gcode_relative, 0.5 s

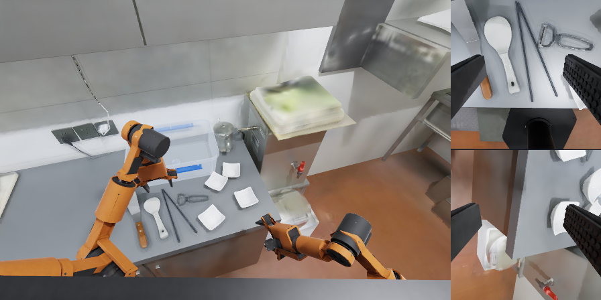R 352 -124 116, 46 33 -82, 73 38 57, 73. L 483 239 196, 18 6 -98, 30 -95 -1, 73. Base. Camera 53 -3 846, 69 1 -73, 1 -100 0

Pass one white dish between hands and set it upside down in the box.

M100 (base) 25.4 2.9 -0.9
